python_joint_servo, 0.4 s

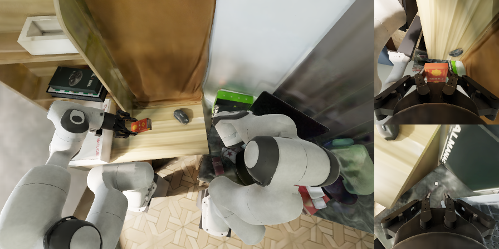R joints -40 13 48 -157 52 179 -139, 419 -196 42, 22 21 -95, 75 -67 3, 35. L joints 20 -51 33 -167 -20 102 -114, 234 283 277, 23 -71 -66, 93 37 -7, 60. Camera -3 -39 1055, 37 9 -92, 25 -97 1
right.servo_j([-0.693, 0.235, 0.832, -2.733, 0.900, 3.130, -2.431])
right.gripper.move(0.035)
left.servo_j([0.342, -0.889, 0.574, -2.909, -0.357, 1.773, -1.981])
left.gripper.move(0.060)

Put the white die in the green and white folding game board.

right.servo_j([-0.697, 0.517, 0.840, -2.634, 0.884, 3.296, -2.507])
left.servo_j([0.156, -0.662, 0.290, -2.883, -0.302, 2.009, -2.062])
left.gripper.move(0.032)
